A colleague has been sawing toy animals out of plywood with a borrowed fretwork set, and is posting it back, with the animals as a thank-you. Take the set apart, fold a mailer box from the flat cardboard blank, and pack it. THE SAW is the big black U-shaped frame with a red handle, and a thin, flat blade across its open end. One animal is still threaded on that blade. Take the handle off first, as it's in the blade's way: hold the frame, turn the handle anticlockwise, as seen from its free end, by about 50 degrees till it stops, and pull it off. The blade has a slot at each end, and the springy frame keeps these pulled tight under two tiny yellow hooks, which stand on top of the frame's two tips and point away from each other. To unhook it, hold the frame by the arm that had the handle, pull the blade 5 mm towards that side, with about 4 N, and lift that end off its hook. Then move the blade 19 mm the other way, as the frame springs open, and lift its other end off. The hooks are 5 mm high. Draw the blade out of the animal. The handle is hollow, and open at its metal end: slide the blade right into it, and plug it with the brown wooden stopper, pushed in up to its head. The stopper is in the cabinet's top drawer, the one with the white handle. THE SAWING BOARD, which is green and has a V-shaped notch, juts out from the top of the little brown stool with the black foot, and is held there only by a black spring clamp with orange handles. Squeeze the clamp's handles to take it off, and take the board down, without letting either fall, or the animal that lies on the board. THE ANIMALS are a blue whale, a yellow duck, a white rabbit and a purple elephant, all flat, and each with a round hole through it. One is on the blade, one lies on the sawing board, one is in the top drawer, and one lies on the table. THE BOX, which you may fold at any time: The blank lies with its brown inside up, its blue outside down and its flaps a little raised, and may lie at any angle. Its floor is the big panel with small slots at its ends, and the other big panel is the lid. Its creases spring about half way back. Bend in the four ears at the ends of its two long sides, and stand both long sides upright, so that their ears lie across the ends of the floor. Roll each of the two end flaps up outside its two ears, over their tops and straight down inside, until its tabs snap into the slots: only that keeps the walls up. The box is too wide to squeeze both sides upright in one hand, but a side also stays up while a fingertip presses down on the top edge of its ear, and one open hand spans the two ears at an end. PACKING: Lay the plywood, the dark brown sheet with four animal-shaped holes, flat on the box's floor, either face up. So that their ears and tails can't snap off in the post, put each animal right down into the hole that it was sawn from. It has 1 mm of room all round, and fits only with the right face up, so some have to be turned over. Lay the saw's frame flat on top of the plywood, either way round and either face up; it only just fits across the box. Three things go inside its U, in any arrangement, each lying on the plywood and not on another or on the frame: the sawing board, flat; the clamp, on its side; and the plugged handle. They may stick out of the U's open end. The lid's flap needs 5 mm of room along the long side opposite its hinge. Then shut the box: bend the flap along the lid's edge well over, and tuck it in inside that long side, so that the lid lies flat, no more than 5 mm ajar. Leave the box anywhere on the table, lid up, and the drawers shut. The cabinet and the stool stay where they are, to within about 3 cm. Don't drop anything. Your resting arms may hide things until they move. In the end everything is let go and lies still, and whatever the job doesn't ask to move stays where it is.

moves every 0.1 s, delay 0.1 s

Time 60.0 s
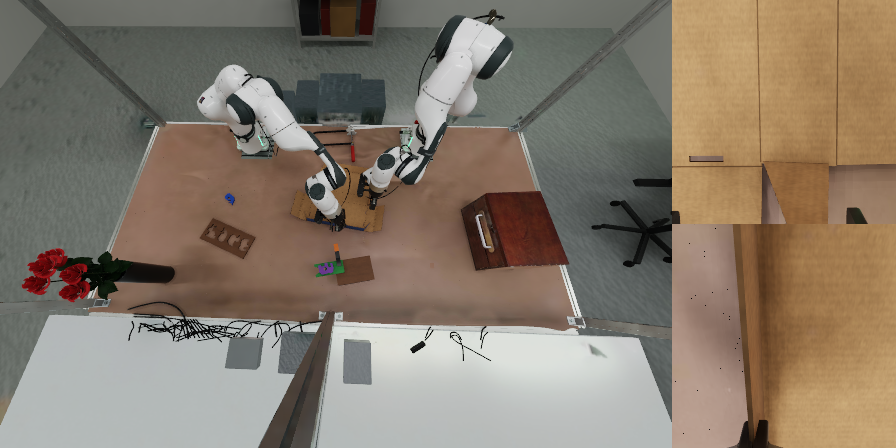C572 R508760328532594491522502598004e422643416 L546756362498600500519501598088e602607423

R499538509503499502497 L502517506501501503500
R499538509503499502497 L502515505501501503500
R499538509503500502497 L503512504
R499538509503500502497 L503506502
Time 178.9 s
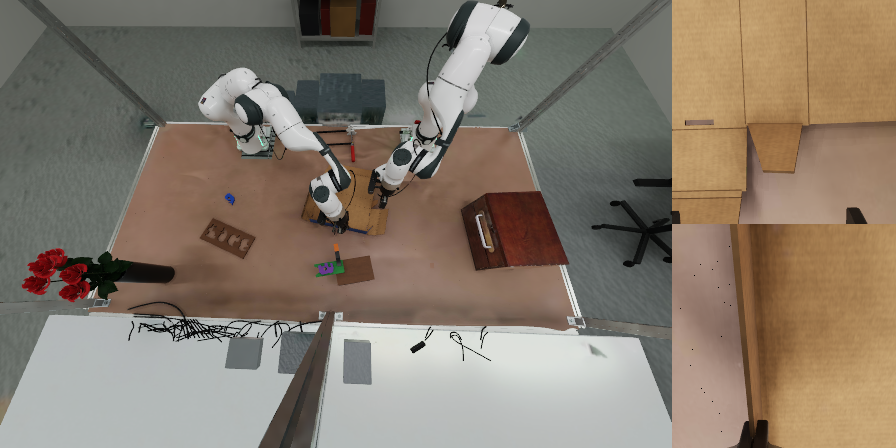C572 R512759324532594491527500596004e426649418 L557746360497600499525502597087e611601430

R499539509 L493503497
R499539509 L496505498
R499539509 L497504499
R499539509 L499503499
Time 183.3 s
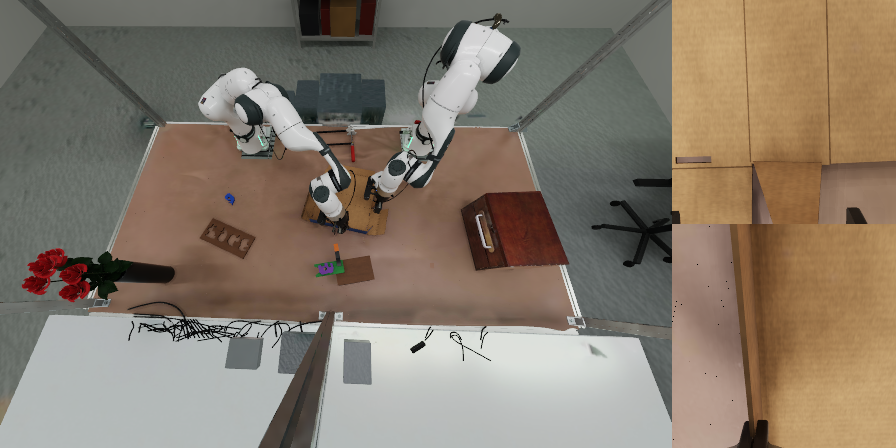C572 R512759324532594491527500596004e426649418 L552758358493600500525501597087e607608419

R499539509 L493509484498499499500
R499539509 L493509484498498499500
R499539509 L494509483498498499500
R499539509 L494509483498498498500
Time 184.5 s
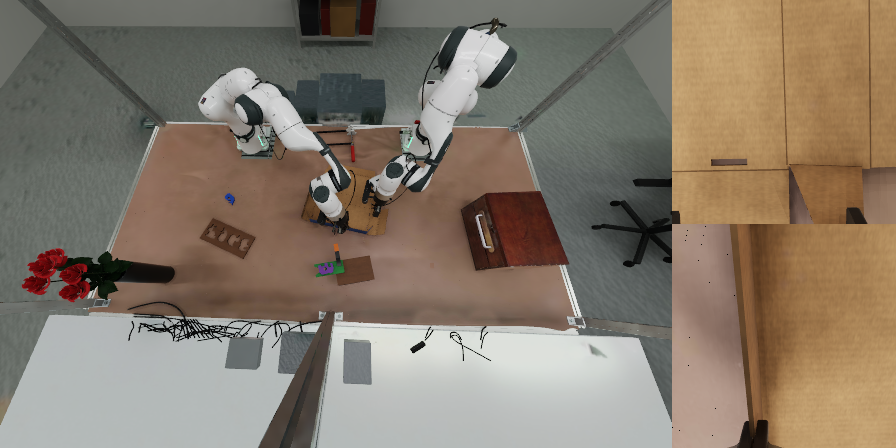C572 R512759324532594491527500596004e426649418 L550759352494600497525504597087e605610416

R499539509
R499539509 L501498500
R499539509 L502496501
R499539509 L502496501
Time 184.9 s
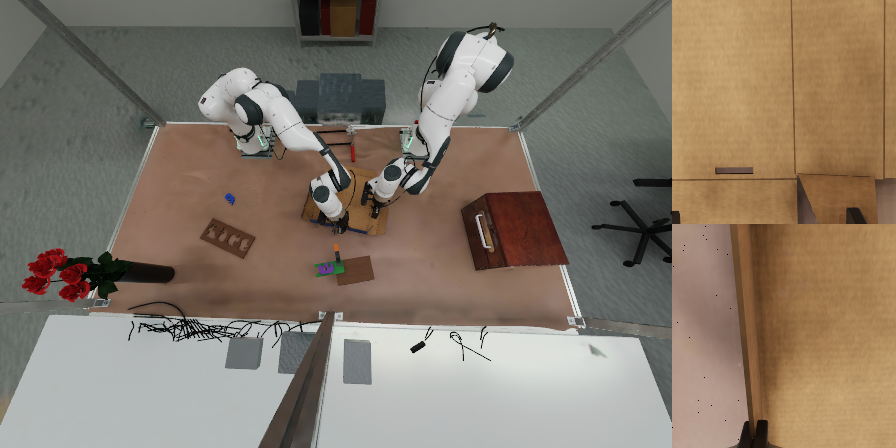C572 R512759324532594491527500596004e426649418 L549761351494600497524504597087e604611414

R499539509 L502496501
R499539509 L502496502
R499539509 L502496502
R499539509 L502496502
R499539509 L502497502
R499539509 L503498503
R499539509 L503499504
R499539509 L503500504
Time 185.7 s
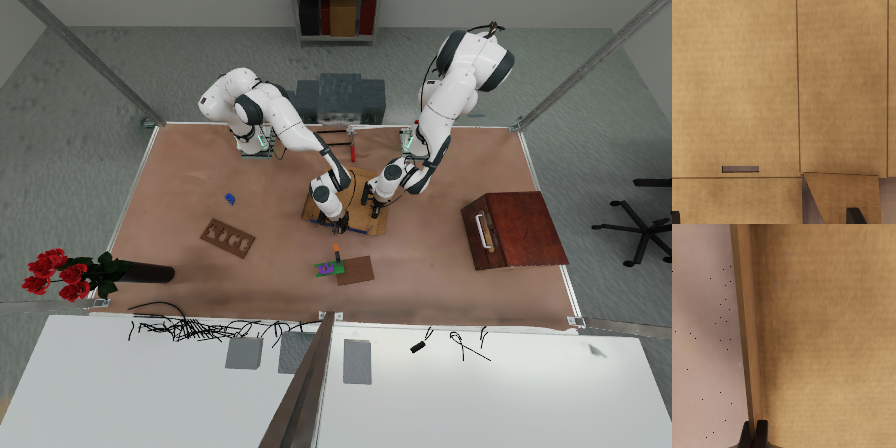C572 R512759324532594491527500596004e426649418 L549760351494600497524505597087e605611415

R499539509 L503500503
R499539509 L502500502
R499539509
R499539509
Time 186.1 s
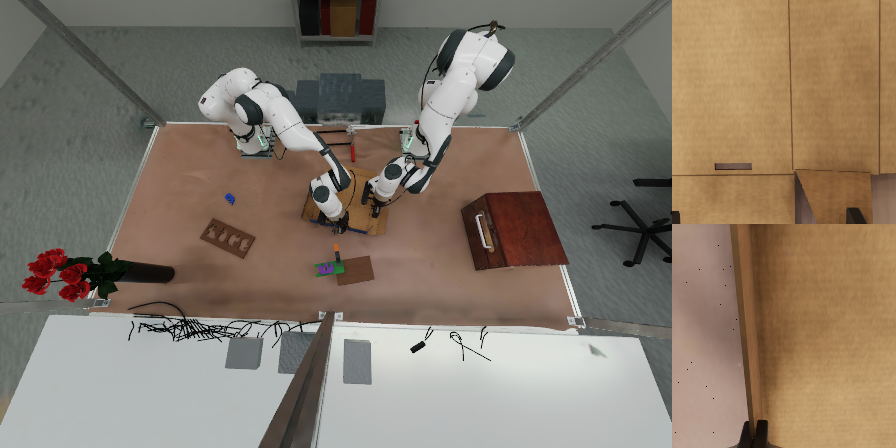C572 R512759324532594491527500596004e426649418 L549760352494600497524504597087e605610415

R499539509
R499539509
R499539509 L500488499
R499539509 L500477499
R499539509 L503471501500500500460
R499539509 L505469505500500501460
R499539509 L510477510500500502460
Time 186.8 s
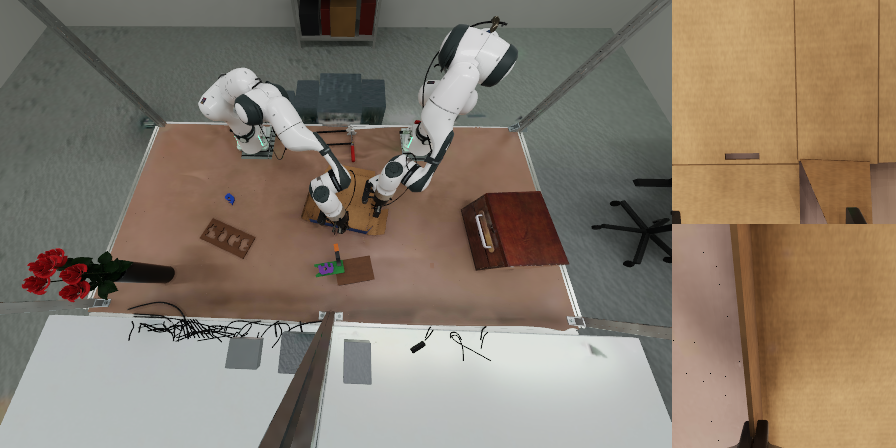C572 R512759324532594491527500596004e426649418 L550755351495600496524505597079e606608418

R499539509 L514485514499500503460
R499539509 L518492517499500503460
R499539509 L517495516499501504460
R499539509 L517495515499502504463
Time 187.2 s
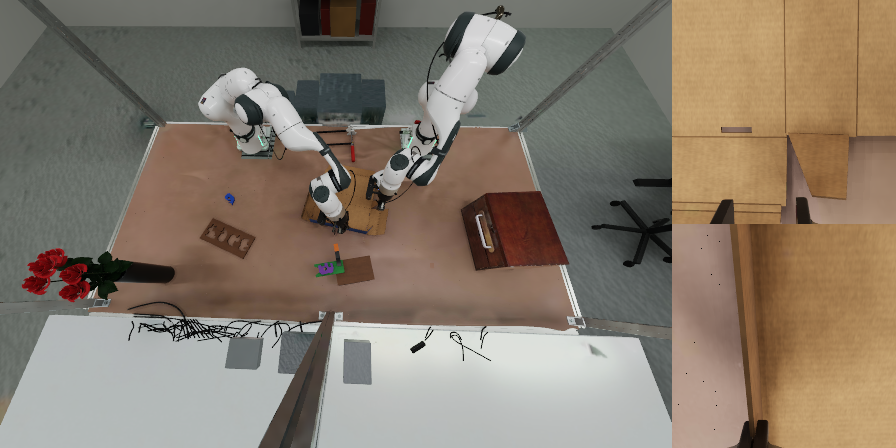C572 R512759324532594491527500596004e426649418 L556750354495600493522508597022e610604425

R499539509 L516494514498502504477
R499539509 L515494512498502504492
R499539509 L514495512497501504500
R499539509 L510503511498501504500
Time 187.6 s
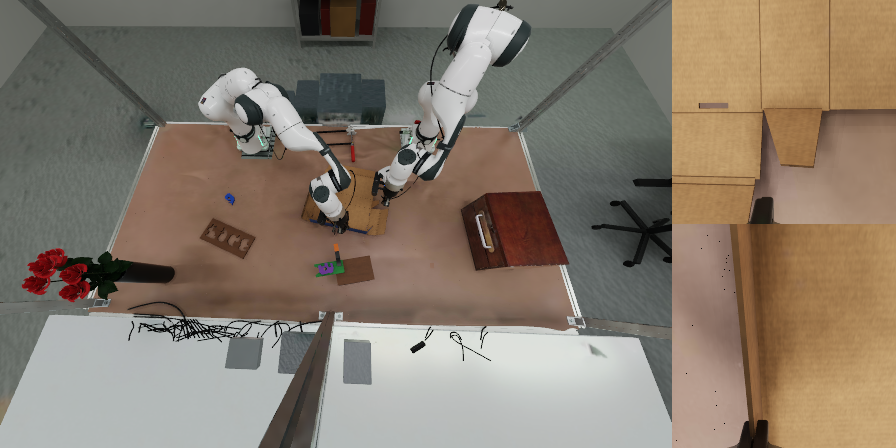C572 R512759324532594491527500596004e426649418 L561749357493599492523510597000e612602428

R499539509 L506512509498501503500
R499539509 L502521507499502502500
R499539509 L500528504
R499539509 L497533502
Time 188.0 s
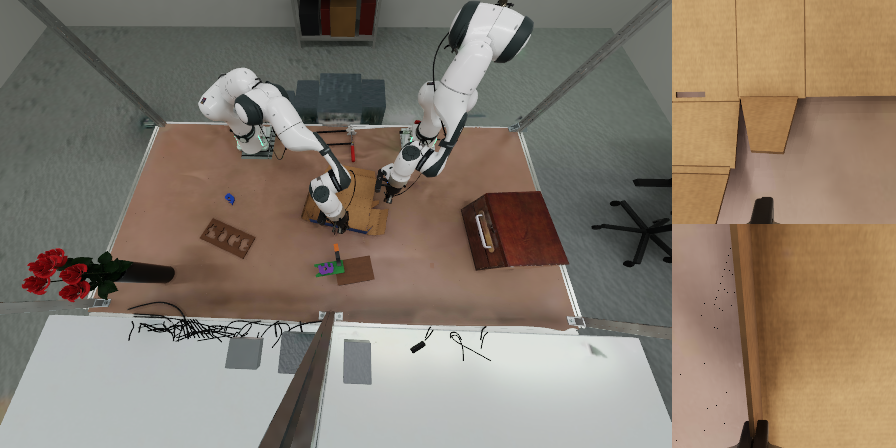C572 R512759324532594491527500596004e426649418 L564752361492599490523512597000e613601429

R499539509 L493537502
R499539509 L484530502
R499539509 L476521502
R499539509 L470508499
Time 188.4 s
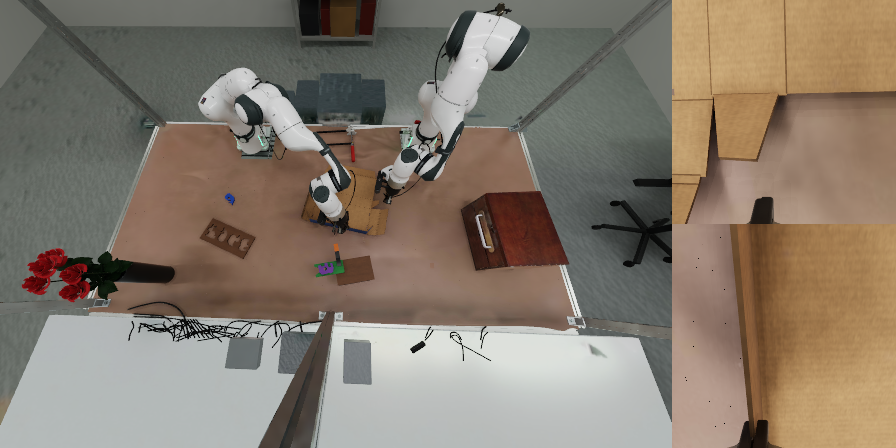C572 R512759324532594491527500596004e426649418 L564760364492599490524511596000e610604425

R499539509 L466498496
R499539509 L465494494
R499539509 L465494496
R499539509 L464496499
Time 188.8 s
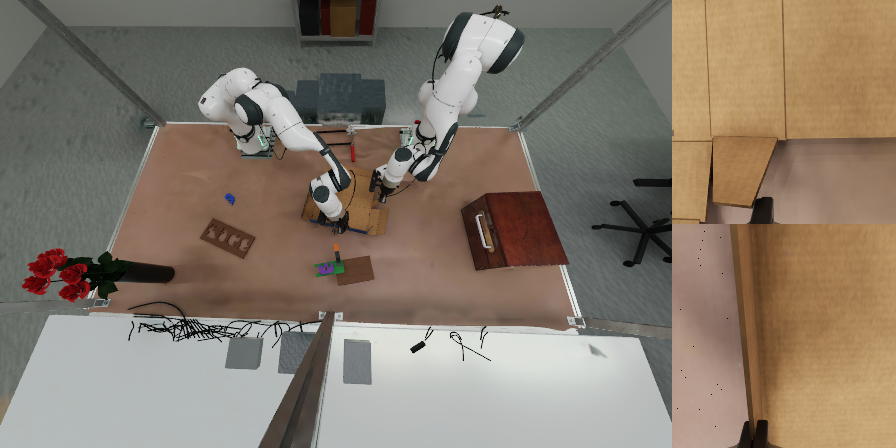C572 R512759324532594491527500596004e426649418 L557759364491599489524512596000e608604424

R499539509 L463498501
R499539509 L462501502
R499539509 L462503502
R499539509 L464504501
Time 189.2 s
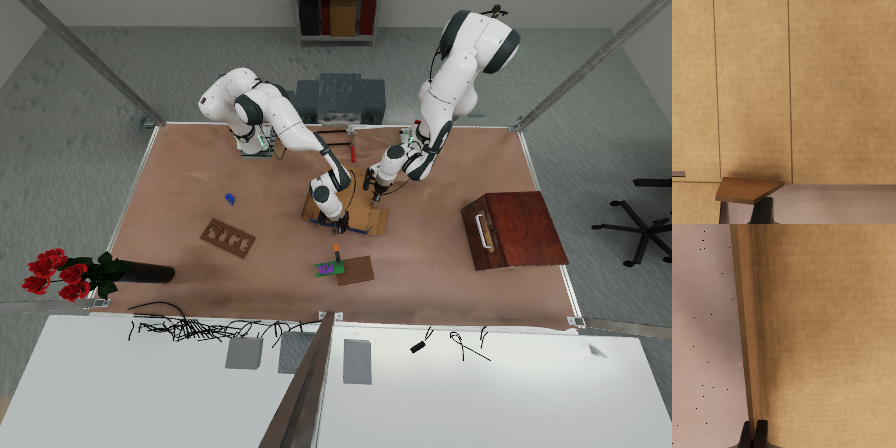C572 R512759324532594491527500596004e426649418 L548757366491599489524513596000e606604426

R499539509 L467504500
R499539509 L475496495
R499539509 L483488492
R499539509 L490480489
